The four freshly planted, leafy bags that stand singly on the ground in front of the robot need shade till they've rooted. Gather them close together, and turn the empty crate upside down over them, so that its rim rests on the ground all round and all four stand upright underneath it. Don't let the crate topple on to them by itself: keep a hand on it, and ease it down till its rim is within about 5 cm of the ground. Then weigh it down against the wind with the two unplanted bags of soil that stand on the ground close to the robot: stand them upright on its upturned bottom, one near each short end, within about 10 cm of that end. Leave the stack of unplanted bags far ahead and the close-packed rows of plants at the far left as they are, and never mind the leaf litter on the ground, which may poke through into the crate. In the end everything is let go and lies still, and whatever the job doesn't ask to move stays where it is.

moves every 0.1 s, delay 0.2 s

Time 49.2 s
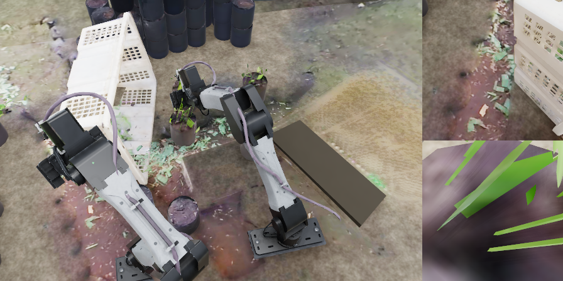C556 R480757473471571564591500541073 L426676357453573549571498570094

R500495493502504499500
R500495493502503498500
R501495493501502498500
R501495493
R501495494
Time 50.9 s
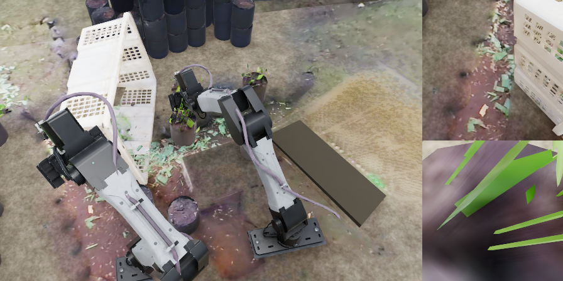C556 R479757470474571565593499537073 L426676357453573549571498570094

R501496502
R501496502502500500516
R501496502501500500516
R500499501501500500510
R501516498497500499500
R502532495494500498500
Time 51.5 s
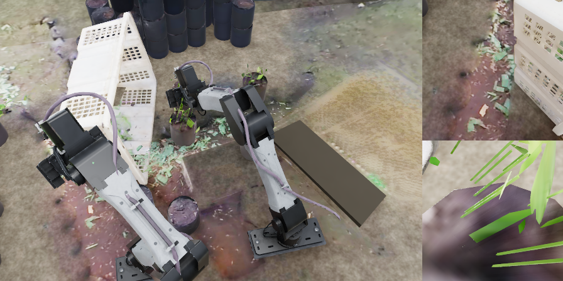C556 R479748473473566570593499537088 L426676357453573549571498570094

R502533494494499497500
R506515484494499498500
R510494473494499498500
R518472468493502498500
R519440472496504501500
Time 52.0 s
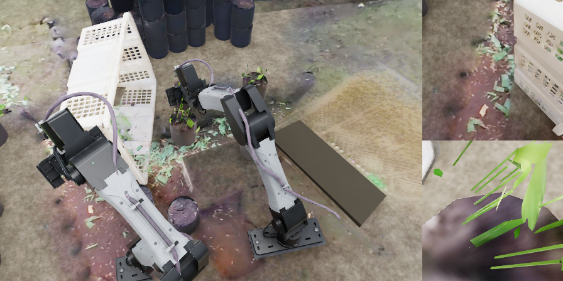C556 R481753469476571566593497537088 L426676357453573549571498570094

R528427484498505503500
R539434492498507504500
R545458500496507503500
R548474508495507503500
R542480510496506503500
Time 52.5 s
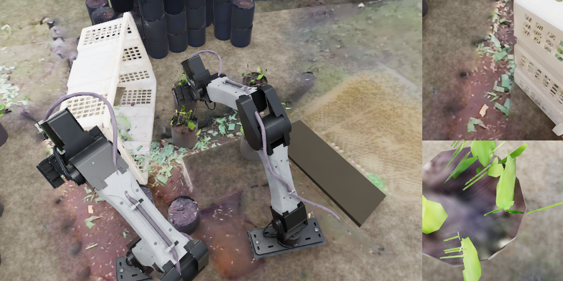C556 R494735460483578560595496532088 L426676357453573549571498570094

R536474511498504504500
R533467512499503504500
R533465512500502504500
R535465514501503504500
R536466513500502503500
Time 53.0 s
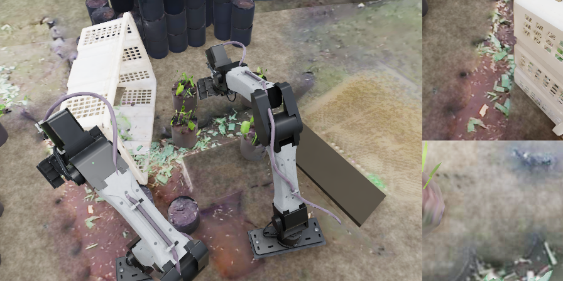C556 R512735463490585552597497523088 L426676357453573549571498570094

R535467512500502503500
R535469514500502503500
R535474512499502503500
R533479512499502502500
R522489509
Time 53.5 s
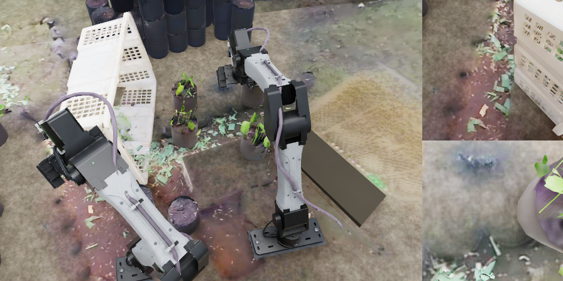C556 R529727467494587549599497516088 L426676357453573549571498570094

R517496508498500502500
R514501506496500502500
R515500507496500502500
R515499508498500502500
R512499507499500502500
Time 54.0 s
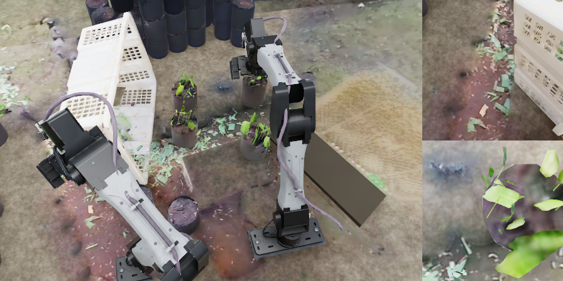C556 R538723469496589546599497513088 L426676357453573549571498570094

R510499505
R508501504498500502500
R508501505498500502500
R508501505498500502500
R508501505
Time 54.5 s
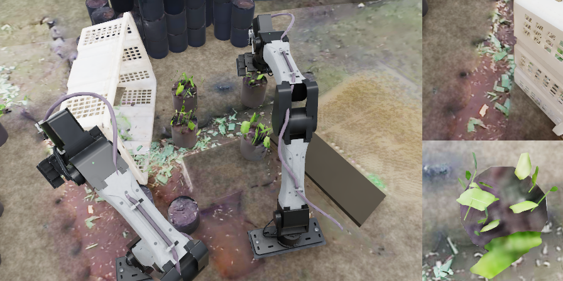C556 R543722470497589545599497512088 L426676357453573549571498570094

R505501504
R502502504
R500503503
R500503503
R500503502
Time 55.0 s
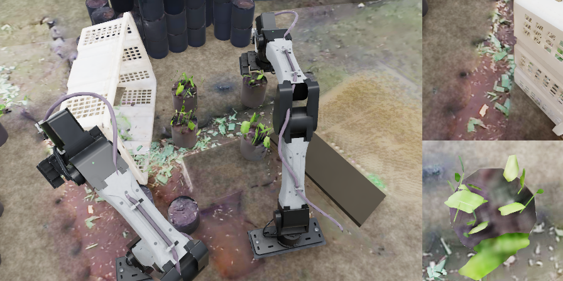C556 R545721471498589545599497512088 L426676357453573549571498570094

R500502502
R500502502
R500501501
R500501501
hold
hold
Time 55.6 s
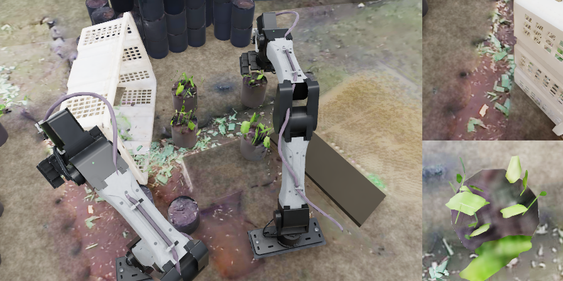C556 R544722471496590544599499512088 L426676357453573549571498570094

hold
R500514505500501500505
R498528510500501500505
R498541512
R499540503496500499500
R499545501494500499500
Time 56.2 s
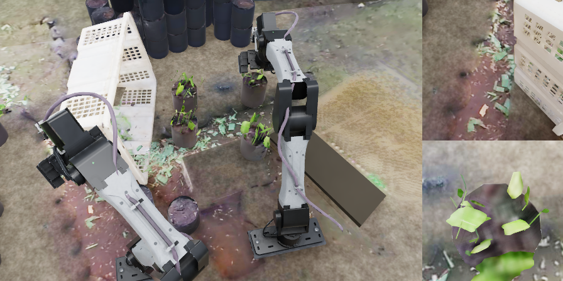C556 R544725476495588548599499512092 L426676357453573549571498570094

R498544504496500500500
R498547505
R498542500496500499500
R499539497496501499500
R499532498
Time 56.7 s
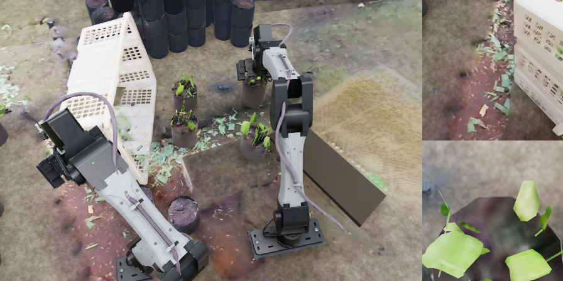C556 R543740480495589545599499512092 L426676357453573549571498570094

R499530498
R499530496497500499500
R499528495496500499500
R499524495496500499500
R499521496
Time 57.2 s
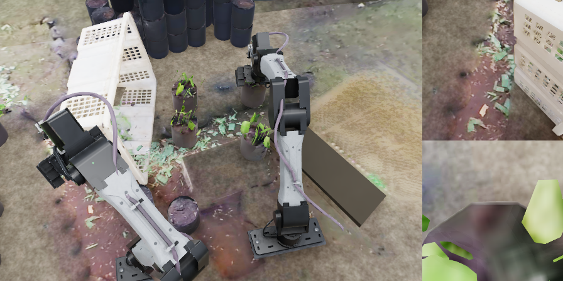C556 R543748481495589546599499512092 L426676357453573549571498570094

R499518497
R499517498
R499517497
R499516495
R499514494
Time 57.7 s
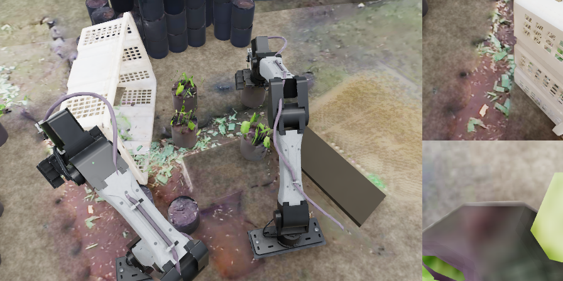C556 R543752482495589545599499512092 L426676357453573549571498570094

R499512494
R499512494
R499512494
R499510494
R499507496
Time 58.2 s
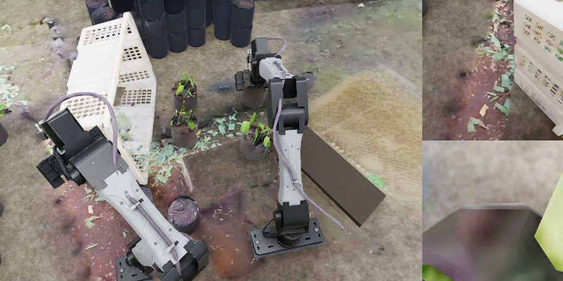C556 R543754482495589544599499512092 L426676357453573549571498570094

R499503498
hold
hold
hold
hold
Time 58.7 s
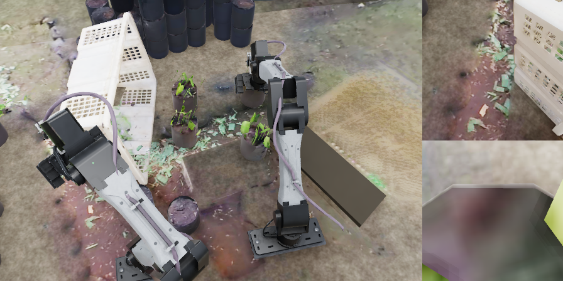C556 R543756481495590543599499512092 L426676357453573549571498570094

R500499500501501500494
R500500500500501500494
R501499500500501500488
R501497501500501500488
R500498501500501500488
R500498501501500500488
R500482501501500500488
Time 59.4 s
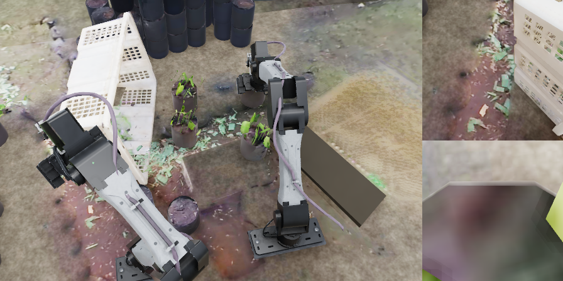C556 R543756481495590543599499512077 L426676357453573549571498570094

R501467501500500500488
R500467503501500500488
R499469510506500501488
R498470516509500501494
R498470516509500501494
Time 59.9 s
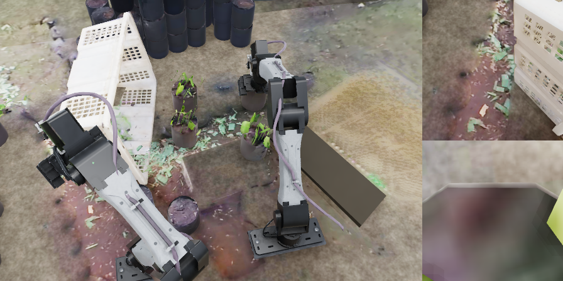C556 R544756476496593536599499512073 L426676357453573549571498570094

R498470516509500501494
R499470516509500501504
R485470508509497501500
R472472499508494501500
R461475489506492501500
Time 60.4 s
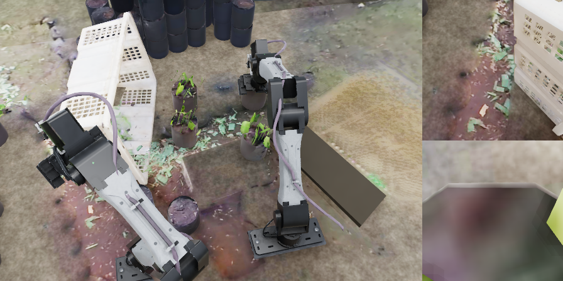C556 R544755478496592538599499512073 L426676357453573549571498570094

R466477486504493501500
R465472483505492501500
R465469482506492502500
R462469479505491502500
R469469485505493502500
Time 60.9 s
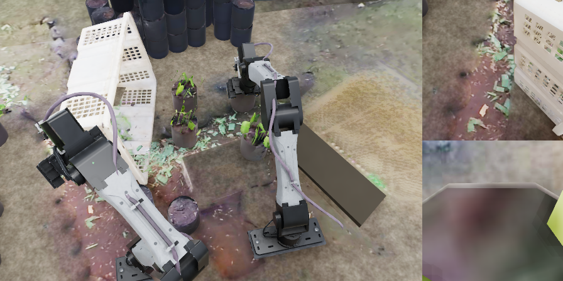C556 R531756473493592538598499521073 L426676357453573549571498570094

R467470485506493503500
R467471484506492503500
R466471481506492503500
R469471484506493503500
R475477488505494503500
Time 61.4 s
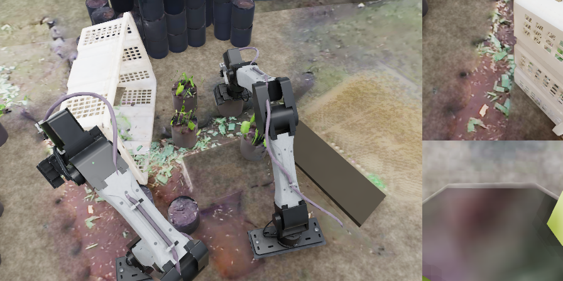C556 R519756466490592537595499531073 L426676357453573549571498570094

R482481491505496503500
R488485493505497503500
R489488492504497503500
R489490490503497502500
R488492489502496502500
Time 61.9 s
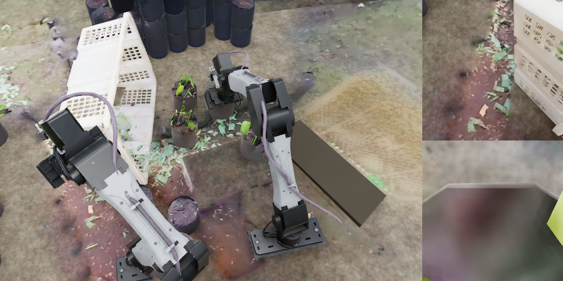C556 R513756464487591539594499535073 L426676357453573549571498570094

R488494488501496502500
R488496487501496501500
R487499487501496501500
R488500486500496501500
R490500486499496501500
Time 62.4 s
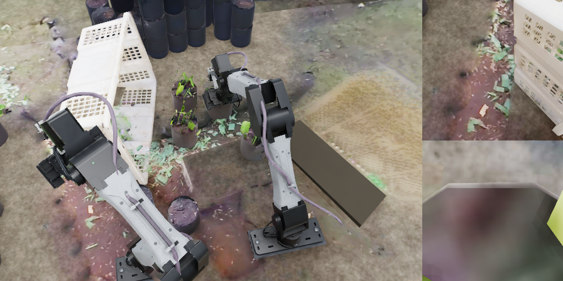C556 R511756465486590541593498536073 L426676357453573549571498570094

R492500486499497501500
R492500486499497501500
R492500486498497501500
R492500486498497501500
R493500488498497501500
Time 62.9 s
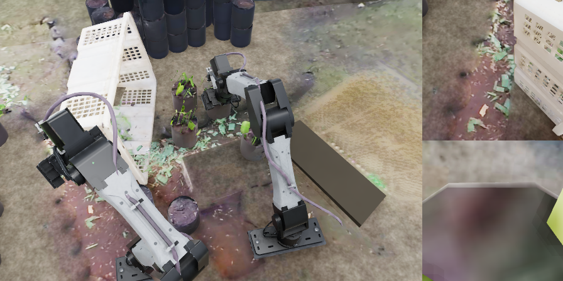C556 R510756464486590542593498537073 L426676357453573549571498570094

R496500491
R498499495
R500499498
hold
hold
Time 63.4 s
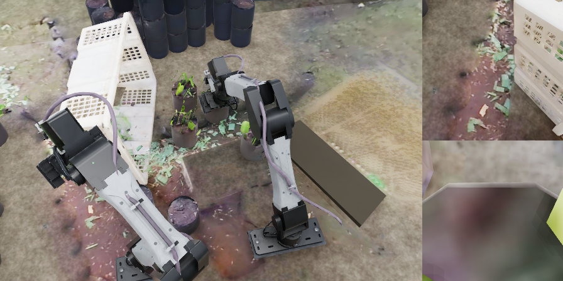C556 R508756461484590540592499539073 L426676357453573549571498570094

R501499500500500500516
R501499500500500500516
R502499501500500500510
R503506500
R504511499
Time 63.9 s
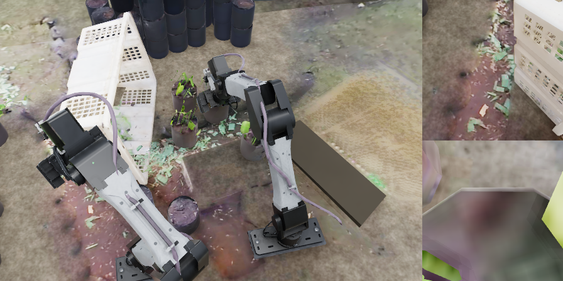C556 R507753462482589542592500540088 L426676357453573549571498570094

R504511499
R506489494
R508467490
R511446485501503499500
R511425489507504501500
R515430486508506502500
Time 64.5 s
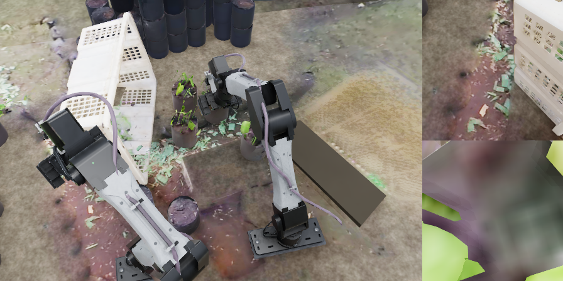C556 R510751455485593533592500540088 L426676357453573549571498570094

R521450480506507501500
R526473473502507500500
R530490468499507498500
R533494468499508498500
R536493468500508499500
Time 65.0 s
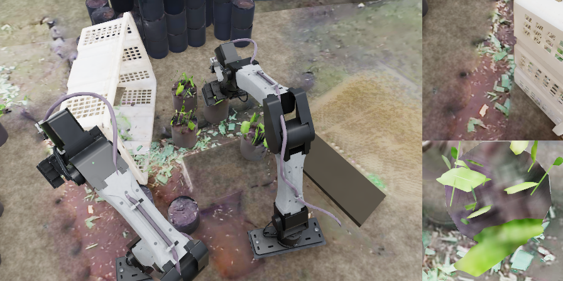C556 R514730445483590541592501538088 L426676357453573549571498570094

R536491469501509499500
R535490469501508499500
R533492469501508499500
R534494468500508499500
R534495467500508499500
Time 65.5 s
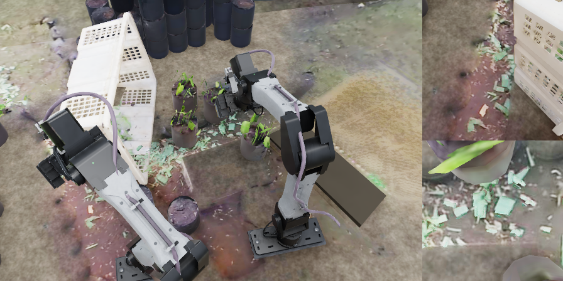C556 R526726431485590542595501532088 L426676357453573549571498570094

R532496470500507499500
R524497480500506499500
R520499483499505499500
R518502484499504498500
R518502483499504498500
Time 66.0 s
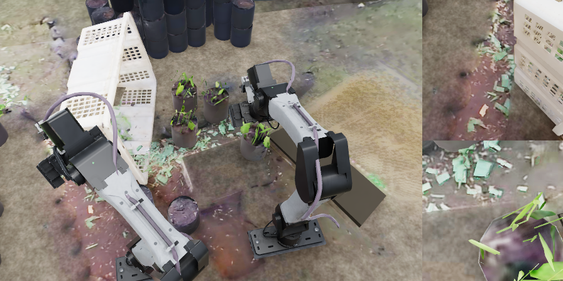C556 R535722420487589544596501527088 L426676357453573549571498570094

R516500486499504499500
R515501489499503499500
R513502491499503499500
R512503491499502499500
R511503491
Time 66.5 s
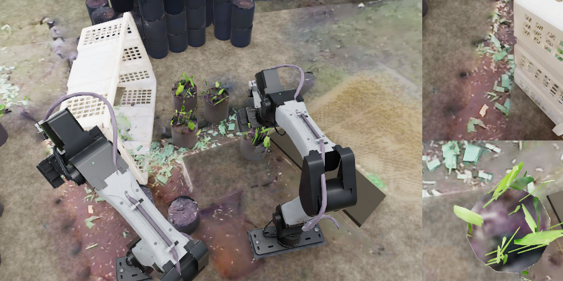C556 R540721415489589544597500524088 L426676357453573549571498570094

R511503491499502499500
R510503492498502499500
R508504494498502499500
R506504497
R505504498
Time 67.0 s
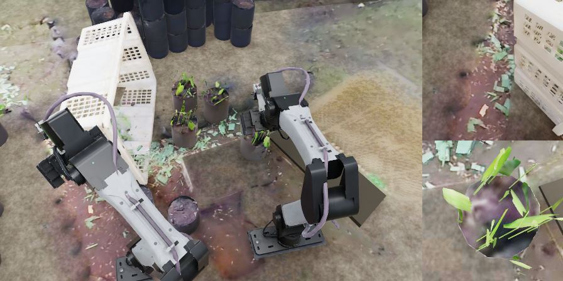C556 R543721412490589544597500523088 L426676357453573549571498570094

R505504498
R505504498
R505504498
R504504498
R502502499
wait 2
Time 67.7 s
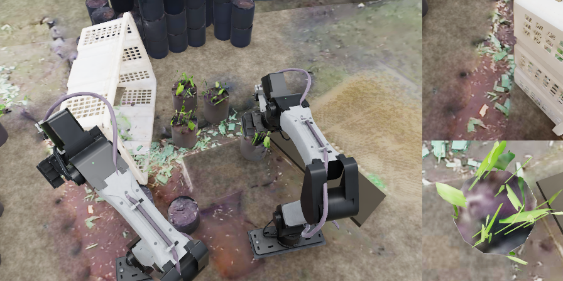C556 R543722412491590543598500522088 L426676357453573549571498570094

hold
R499514506500500500506
R497528511500500500506
R496540514
R497535508497500499500
R497536507497500499500
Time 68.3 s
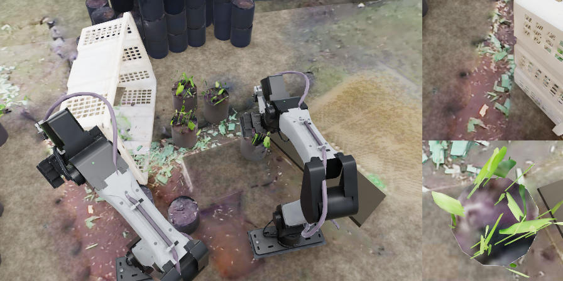C556 R543727415490588546598500522093 L426676357453573549571498570094

R496536511
R496543511
R497536505496500499500
R497531503496500499500
R497526505
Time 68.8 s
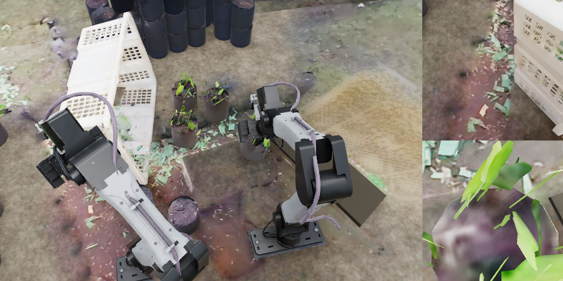C556 R542742418491589544598500522093 L426676357453573549571498570094

R497526505
R498525502
R498520502
R498517501
R498516501
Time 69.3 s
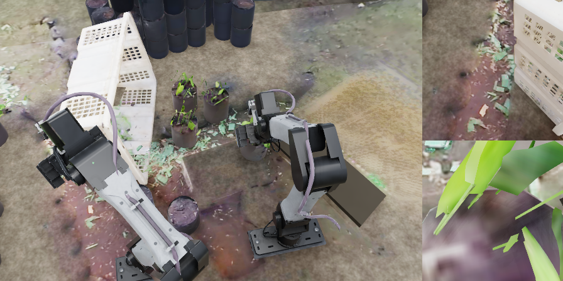C556 R542749420491589544598500522093 L426676357453573549571498570094

R498516501
R498516501
R498516501
R498513501
R498510500
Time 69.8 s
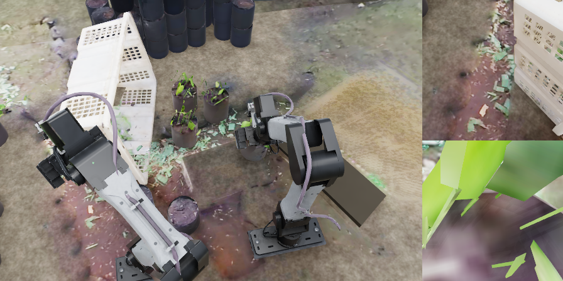C556 R541753421491589544598500521093 L426676357453573549571498570094

R498508500
R498507500
R498507500
R499506499
R500503499
